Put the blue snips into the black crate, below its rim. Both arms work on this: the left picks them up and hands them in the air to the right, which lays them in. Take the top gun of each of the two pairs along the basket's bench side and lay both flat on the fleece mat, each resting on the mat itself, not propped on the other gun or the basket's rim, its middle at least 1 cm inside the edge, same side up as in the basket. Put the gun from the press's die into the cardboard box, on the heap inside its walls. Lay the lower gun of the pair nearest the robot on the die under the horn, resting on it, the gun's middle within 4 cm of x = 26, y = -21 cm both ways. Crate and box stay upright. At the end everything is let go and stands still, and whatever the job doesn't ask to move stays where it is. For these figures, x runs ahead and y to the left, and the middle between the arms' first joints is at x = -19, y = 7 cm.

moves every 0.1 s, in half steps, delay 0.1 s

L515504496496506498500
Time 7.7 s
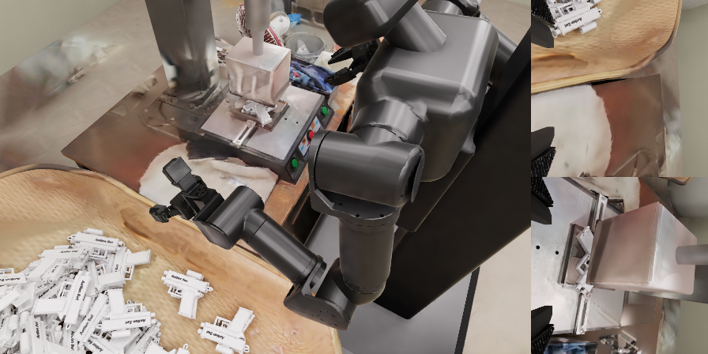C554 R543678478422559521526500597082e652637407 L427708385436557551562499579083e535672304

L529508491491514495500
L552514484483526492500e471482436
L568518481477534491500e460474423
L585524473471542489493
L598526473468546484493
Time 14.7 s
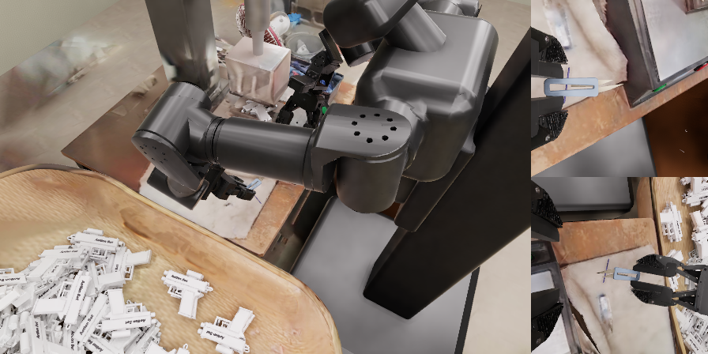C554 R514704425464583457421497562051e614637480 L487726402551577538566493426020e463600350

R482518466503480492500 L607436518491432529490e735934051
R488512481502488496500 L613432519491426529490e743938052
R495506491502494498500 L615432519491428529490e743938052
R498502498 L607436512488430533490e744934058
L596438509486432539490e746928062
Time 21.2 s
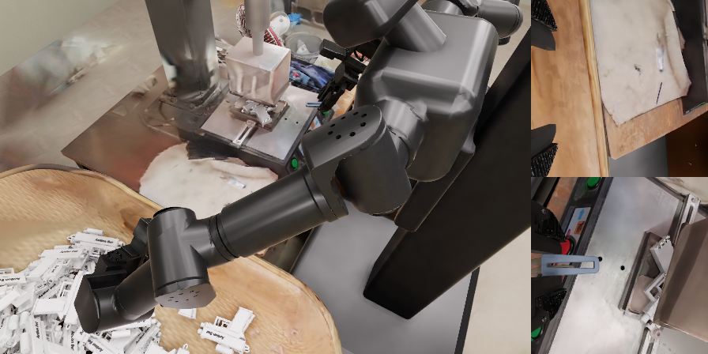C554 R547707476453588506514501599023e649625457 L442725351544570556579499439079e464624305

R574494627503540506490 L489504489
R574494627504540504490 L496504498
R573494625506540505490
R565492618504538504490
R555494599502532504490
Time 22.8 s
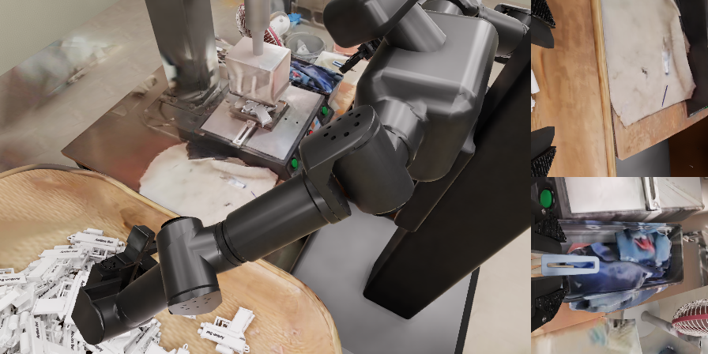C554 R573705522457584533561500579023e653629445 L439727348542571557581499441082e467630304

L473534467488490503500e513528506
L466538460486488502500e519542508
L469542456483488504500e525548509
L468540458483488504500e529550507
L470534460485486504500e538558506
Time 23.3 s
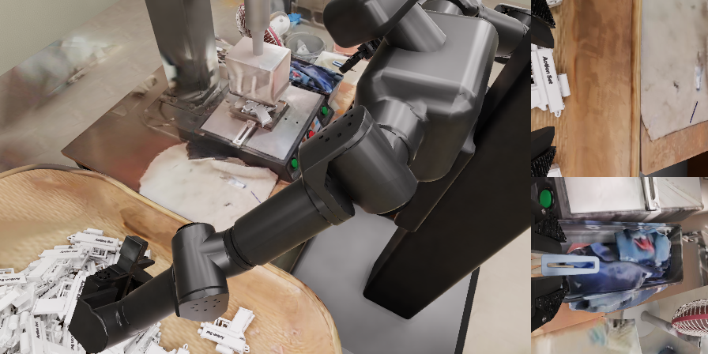C554 R573705522457584533561500579023e653629445 L430735338534579551587495450082e471637304

L475530471489486507500e544560505
L478518481493486505500e551566508
L480502502499486506500e569584516
L488490519505488507500e590604524
L496478532507492509500e614630539
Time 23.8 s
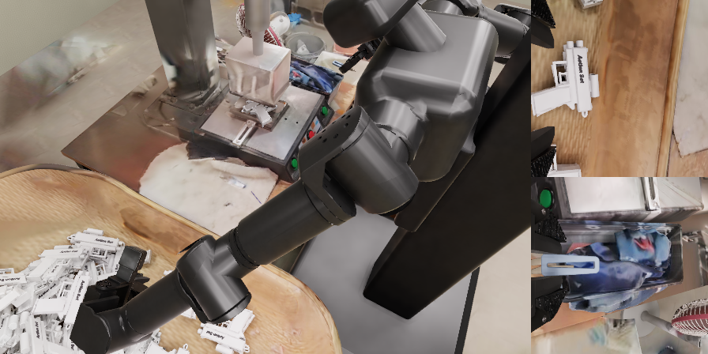C554 R573705522457584533561500579023e653629445 L429742332529583547591491459082e476641299

L500464552513494511500e636656563
L503452563515496512500e651676589
L505444563517498514500e657684612
L504436557517498514500e655680628
L507436545515496514500e648670639
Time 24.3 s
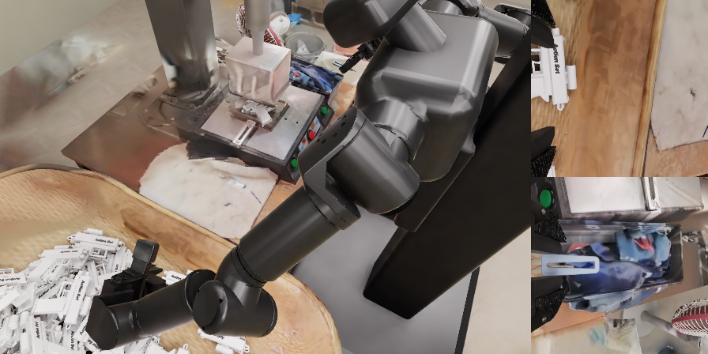C554 R573705522457584533561500579023e653629445 L437739342530579553591494459082e486645286

L512448534513496508500e630656655
L522470521510500501500e606644671
L517488512e587636681
L507496507e578630684
Le572628687
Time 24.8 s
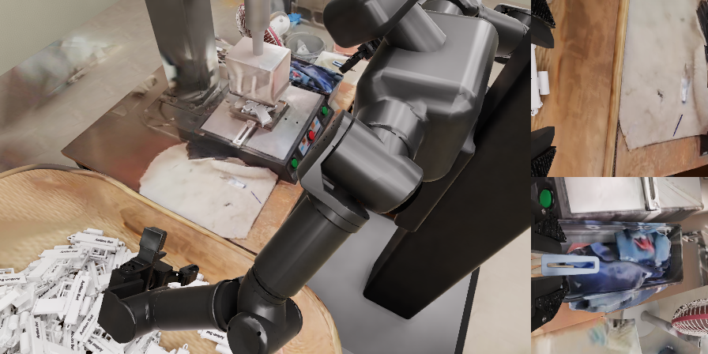C554 R573705522457584533561500579023e653629446 L440731348527576559592499460082e495650282

Le572628687
Le572628687
Le572628687
R485514510498498498490 L485504490502506500500
R468528519498496496490 L470508485504512498500
R449546528496492496490 L461508486504512498500
R438558535494490495490 L462504494504510498500e432482569
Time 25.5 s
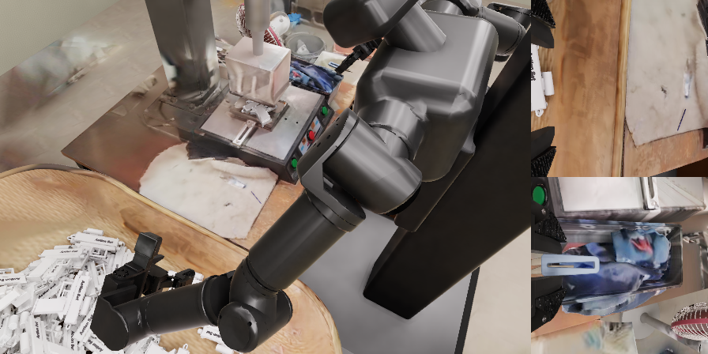C554 R567710525458585531558499581023e649631452 L437733345531574559589499454082e490650287

R444562532494492495490 L476502497e455482539
R455562525496496496490 L488500499
R474560515
R483552512
R491544507
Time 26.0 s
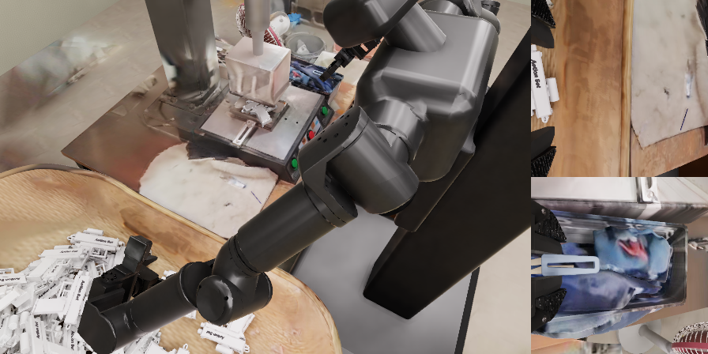C554 R557724531459587528555499583023e639634464 L434733344533574559588499452082e483647294

R493536505 Le491486491
R498518504498498500514 Le489484489
R500506502500498500514 L503504494
R502498504500500500512
R502500500500500500506
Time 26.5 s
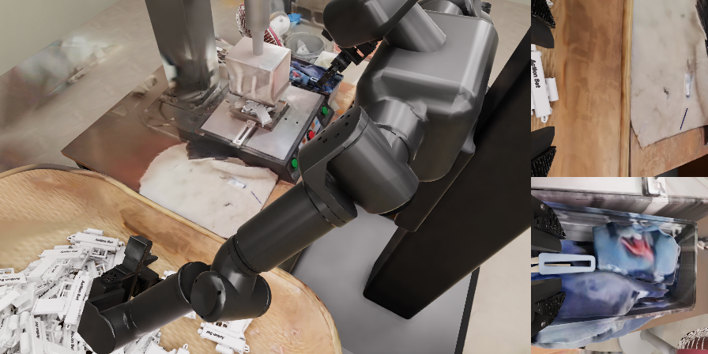C554 R556728532458587527555500584031e637636465 L434733344533574559588499452082e481646294

hold
hold
hold
hold
hold
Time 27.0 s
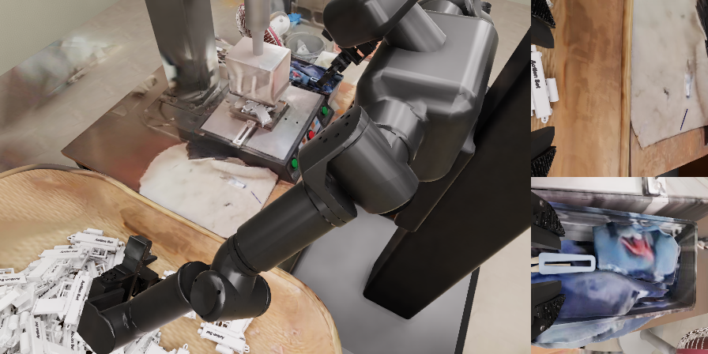C554 R556728532458587527555500584035e637636465 L434733344533574559588499452082e481645294

hold
hold
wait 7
Le487478491
Le471458491
L507506489494504499500e460450500
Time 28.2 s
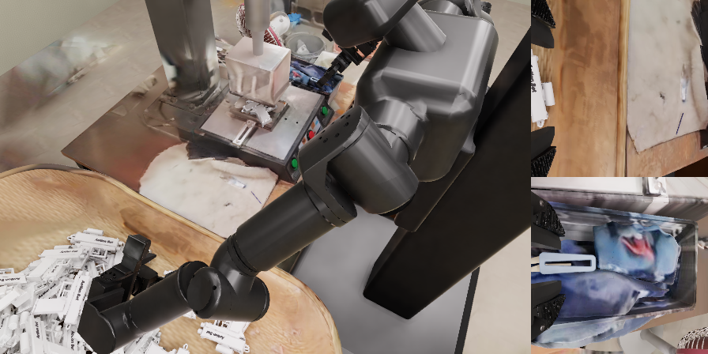C554 R556728532458587527555500584035e637636465 L432732346532572562589501454082e479642294

L510510485494504499500e458452511
L511508487494504499500e459458526
L511510487494504499500e461464540
L511508487494504499500e469476545
L511510487494504497500
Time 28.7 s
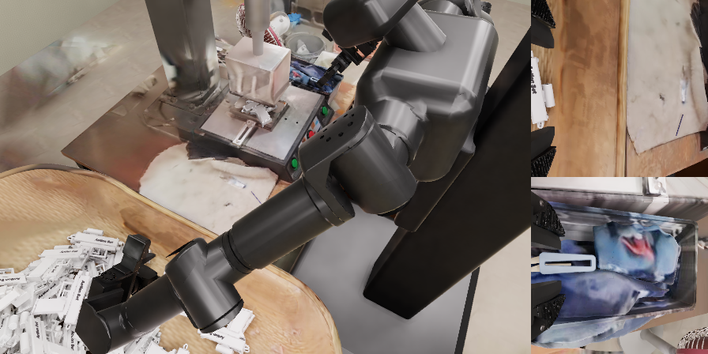C554 R556728532458587527555500584035e637636465 L432732346531573561589501454082e471634298

L511510489494504497500
L504506496
L502502498
hold
hold
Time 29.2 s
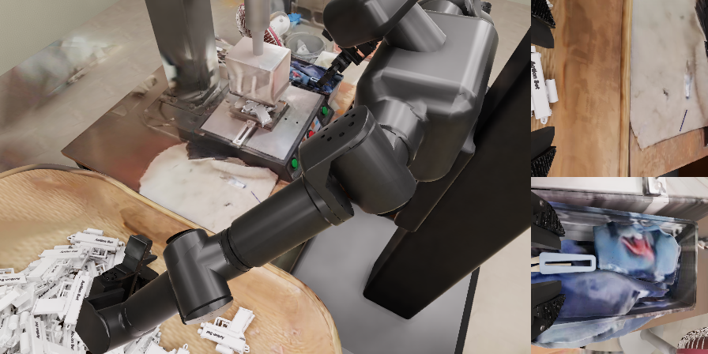C554 R556728532458587527555500584035e637636465 L434733345533574559588500452082e469633300

L502502496
L502502496
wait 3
L499502494e502504500
L490506483496496502500e504506500
L480512466492492503500e504506498
L472514447490488503500e506508497
L461516431487486507500e510514497
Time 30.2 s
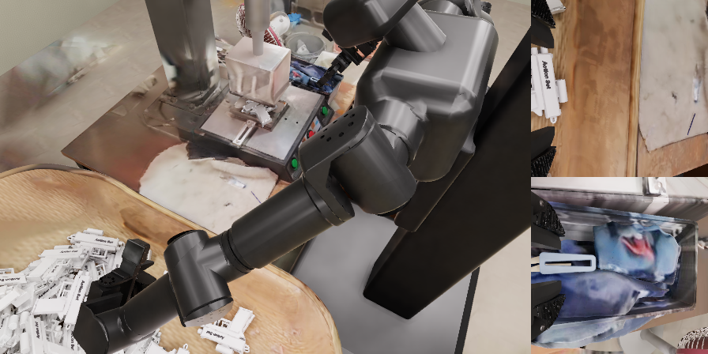C554 R556728532458587527555500584035e637636465 L429734339528577558590499457082e470634300

L458516421483486508500e511514495
L453512418483486508500e511514493
L448504422485486510500e515520494
L453502432487488513500e513516491
L456494443487492513500e511512491
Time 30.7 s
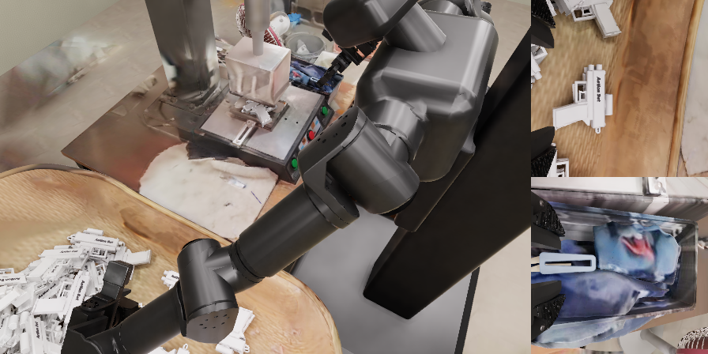C554 R556728532458587527555500584035e637636465 L418736322515584551595502468082e473638299

L456486463491496511500e517520492
L459480489499498512500e525532495
L464474518507498511500e530540497
L486482533507502507500e536538488
L511492545506508501500e543540479
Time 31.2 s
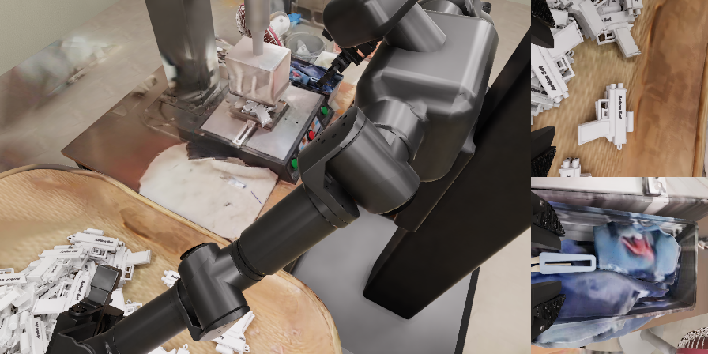C554 R556728532458587527555500584035e637636465 L409732317506587548595510471082e475640297

L543506567507518495500e548540469
L576516595511524487500e546532465
L608528617517528478500e544530467
L634540618517528472500e541528472
L631540593513522471500e537524478
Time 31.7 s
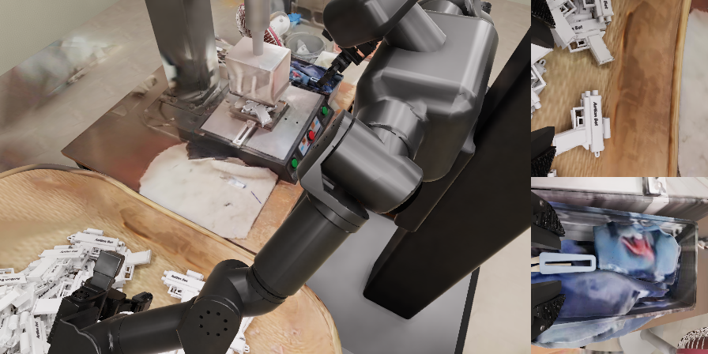C554 R556728532458587527555500584035e637636465 L418731334515581557592509463082e482646294

L600526559508514479500e526516483
L568512540508510485500e517508488
L553508530505508489500e511506493
L534506518503504492500e509504495
L515500508e504502496
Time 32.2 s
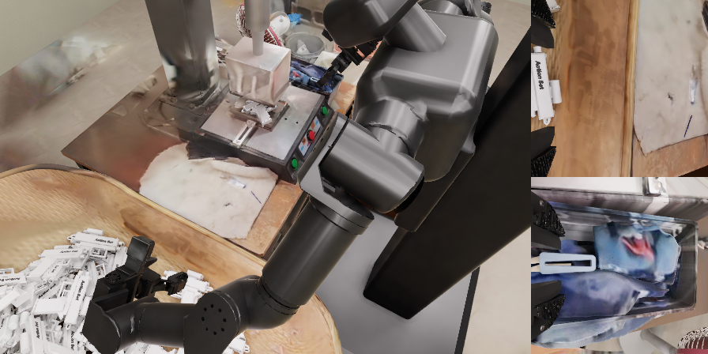C554 R556728532458587527555500584035e637636465 L434735344530575559590500455082e487649291

hold
hold
hold
hold
R504478496 L500504500498492500500
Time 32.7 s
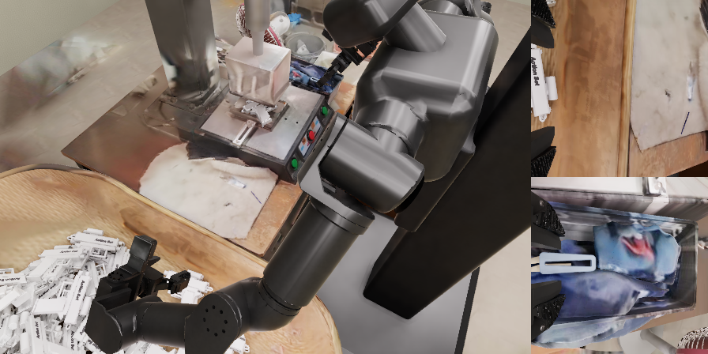C554 R556728532458587527555500584035e637635465 L435735345531574559589499455082e488650290

R509454495 L502508500496484500500
R522430486 L508518497494472497500
R537418478 L512524497492462495500
R543430473 L519530494489450493500
R541442474 L519532496487444492500
